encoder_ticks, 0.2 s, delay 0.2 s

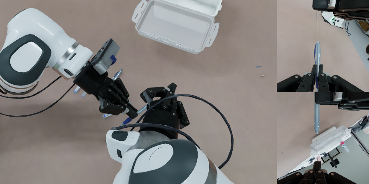R joints 59 14 25 -127 -70 99 -7, 289 -87 210, 87 -27 -41, 45 74 49, 1. L joints 27 67 -71 -134 5 162 55, 262 5 122, -47 -73 -51, -85 20 50, 8. Camera 0 -3 799, 43 -1 -90, 0 -100 1
2716,2209,2332,606,1250,3175,1967,1,2357,2815,1240,519,2104,3890,2675,8

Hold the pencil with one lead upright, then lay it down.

2718,2218,2332,617,1257,3176,1977,0,2357,2815,1240,519,2104,3890,2672,5
